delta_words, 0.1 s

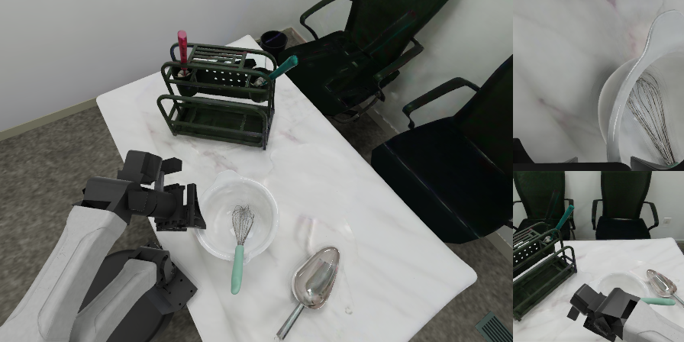R -159 602 137, 43 89 15, 90 -43 0, 59. Camera 724, 0 90 44, 100 0 0

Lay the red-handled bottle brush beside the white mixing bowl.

R left 11 up 42 away 13 tipaway 8 cw 2 open 1
